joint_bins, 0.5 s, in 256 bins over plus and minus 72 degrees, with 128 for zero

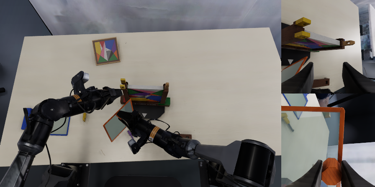R joints 67 93 -31 11 -47 -84, 201 79 196, 53 82 -20, 26 7 96, 22. L joints -11 65 -53 -49 50 -3, 252 93 296, 44 -67 -60, -4 -68 74, 34. Camera 7 6 907, 37 0 -93, -3 -100 -1

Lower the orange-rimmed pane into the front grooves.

128 128 128 128 128 128 0 134 103 143 146 142 168 56
